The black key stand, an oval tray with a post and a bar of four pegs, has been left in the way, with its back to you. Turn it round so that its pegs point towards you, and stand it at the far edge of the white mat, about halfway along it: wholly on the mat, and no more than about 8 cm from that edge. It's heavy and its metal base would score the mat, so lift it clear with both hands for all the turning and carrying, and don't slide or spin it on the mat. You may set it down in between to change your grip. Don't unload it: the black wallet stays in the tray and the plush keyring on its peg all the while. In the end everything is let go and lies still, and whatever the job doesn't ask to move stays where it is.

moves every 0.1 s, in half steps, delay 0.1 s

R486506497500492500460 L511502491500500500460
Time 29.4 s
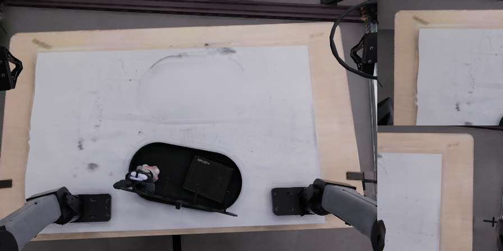C580 R590627306498588547600499505098 L413627301499589546600498504098

R472514494500484500460 L521504481500502500460
R451524488500472500460 L534508468500502500460
R435528481500464500477 L545506459500502500476
R421528478502458500487 L552508452502502500486
R417528480504456502500 L552510448
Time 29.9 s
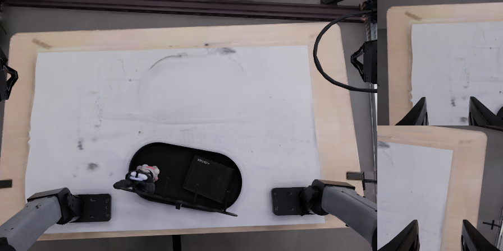C580 R581632304492589544598498520037 L421629295502589546600498499036

R439520486504468502500 L533510460
R441520488504468502500 L533510462498496500500
R433524487504464502500 L537514459496496498500
R437524485502466502500 L535516460494498500500
R433526483502466504500 L535514452496496498500
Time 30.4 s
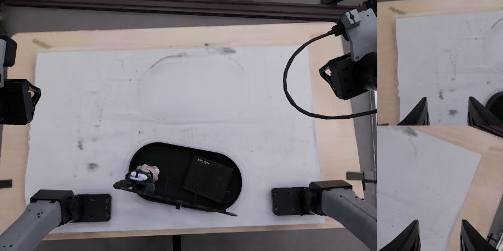C580 R568638301482590541591499542037 L432631288505589546600497494036

R429526483502464504500 L536514450496494500500
R431524483502466504500 L533518452494494500500
R427526481502464504500 L534516450496494500500
R427528483504464504500 L534518450496492500500
R431528481502466504500 L530518452496492500500
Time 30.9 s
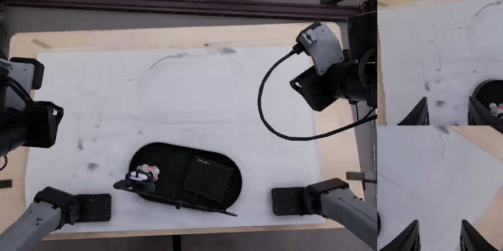C580 R555645298474590535579499561037 L442633279509589545599496489036

R429526481502464504500 L530516452496490500500
R425526483504462504500 L527518454496488500500
R427530481502464504500 L525518456496490502500
R425536481500464504500 L523518456498488502500
R423538482500462502500 L525516456498488500500
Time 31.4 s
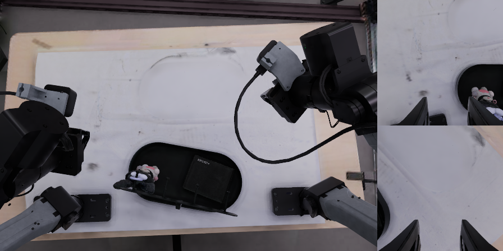C580 R542650294466589529563499577037 L452635269513589543599493484036

R427534483500464502500 L523516460500488502500
R425536483498464504500 L523518462500486502500
R423536480500462504500 L525518462502486502500
R427534481498464504500 L523518466502488502500
R423536478498462504500 L525518466504488504500
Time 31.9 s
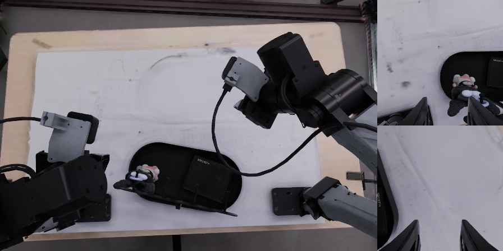C580 R528657290460589520544499590037 L462637258518589541597489479036

R421536478500462504500 L527516464504488504500
R427534477500464504500 L525514466506490504500
R426536475498462504500 L526514468506488502500
R423538476498460502500 L528512468508488503500
R429534477498464502500 L526508472508490501500
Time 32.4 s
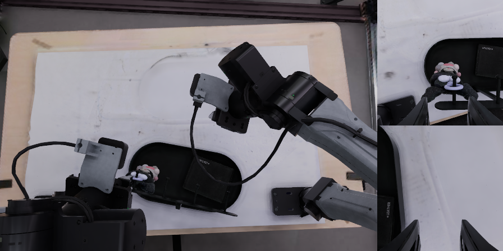C580 R514665287457590510523500597037 L472641249517590540597491479036

R423530476500462504500 L530508470510490503500
R417520480501460508500 L536506467510490501500
R423512484501462508500 L534500472510492499500
R423518480499460508500 L534502470510492501500
R421522476499458508500 L538502471512492501500
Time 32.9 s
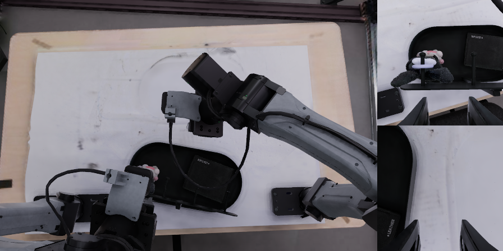C580 R501673284457590500501501600037 L480645240515590542598493479036

R433518477500464506500 L532500476512494501500
R430522475498462506500 L532506474512494503500
R434520475498462506500 L530506478512494503500
R439516478498466506500 L527504482512494503500
R448518476498468506500 L525506486512496505500
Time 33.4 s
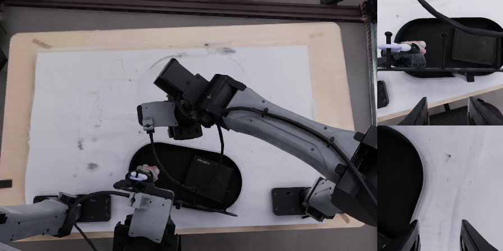C580 R488678281456589491479500598037 L489648232513589545598496480036

R458514477496472504500 L521504489512496503500
R459512479496474504500 L519500491510496503500
R465510479496476504500 L514500495510498503500
R477508480496482502500 L508498501510498503500
R483506481494484502500 L504498502510498503500
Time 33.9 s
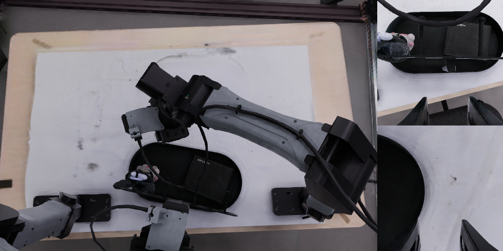C580 R481681280456589486467499594037 L493651228511588546598497481036

R483506481494486500500 L506496502510498503500
R481508481494484500500 L508498503510498505500
R481510479492484497500 L508498503510500505500
R486512477492484497500 L506498500512500505500
R489510479492486497500 L502496502510500505500
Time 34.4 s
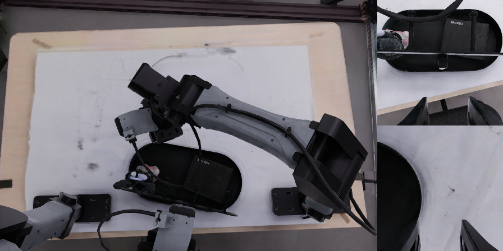C580 R477682280456588484461497592037 L495652227510588547598498481036

R498508478492490497500 L500494506510500503500
R501504480492492497500 L495492512510500503500
R501504480492494497500 L493492512510500503500
R501504480492494497500 L493492512510500503500
R501504480492494497500 L493492512508500503500
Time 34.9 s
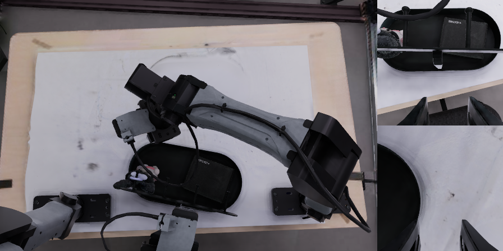C580 R476683279456588484459496591037 L496652226511587547598498481036

R503504482492494497500 L493492512508500505500
R503504482492494497500 L493492512508500505500
R503504482492496497500 L493492512508500505500
R503504482490496497500 L493492512510500505500
R503504482490496497500 L491492511508500505500
R503504482490496497500 L491494509508500505500
R503504482492496497500 L491494511508500505500
R503504482492496497500 L491494509508500505500
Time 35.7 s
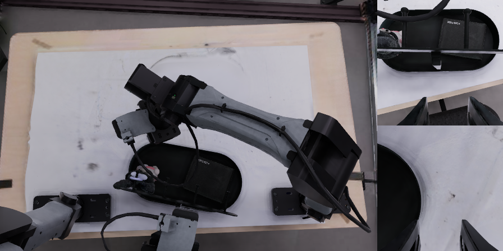C580 R476682279456588483459497591037 L496652226511587548598498481036

R503504484492496497500 L491494511508500505500
R503504486494496496500 L491494511508500505500
R503504486494496496500 L491494511508498505500
R503504488494496498500 L491494509508500505500
R503504488494496498500 L491494509508500505500
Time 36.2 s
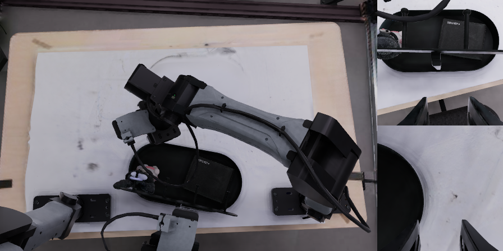C580 R476682278456588482458498591037 L497652226511587548598498481036

R503504488494496498500 L491494509508500505500
R503504488494498498500 L491494509508500507500
R503504488494498498500 L489494509508500507500
R503504488494498498500 L489494509508500507500
R503504488494498498500 L489496511508500507500
R503506490494498498500 L489496509508500507500
R503506490496498498500 L489496509508500507500
R503504492 L489496509508500507500
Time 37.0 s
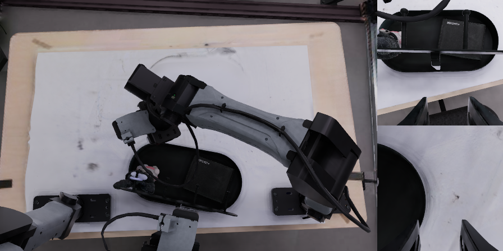C580 R476683278456588481458499591037 L497652226511587548598497481036

R500504494 L489496509508500507500
R502504494 L489496509508500507500
R502504494 L491496509506500504500
R502504494 L491496507506500504500
R502504494 L489496507
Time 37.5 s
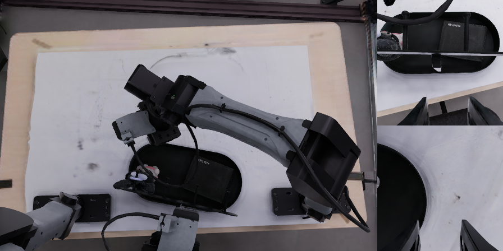C580 R476683278456588481458499591037 L497652227511586549598498481036

R502504494 L490496505
R502504496 L490496505
R502504496 L490496505
R502504498 L490496505
R502502498 L490498505
L488498505
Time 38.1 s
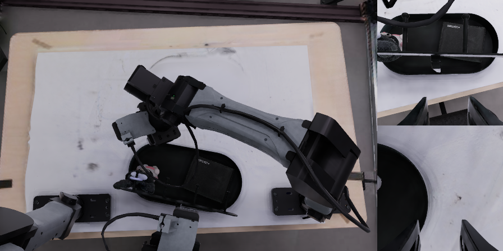C580 R476683277457588480457500590037 L497651227511586550598498481036

L488500505502500506500
L488500505502500506500
L488500505502500506500
R497520484 L489520515502500506500
R494536470 L490540527502500506500
R488550465 L492556533
R482548477 L506554532
R474536494504504504500 L521540522495502488500
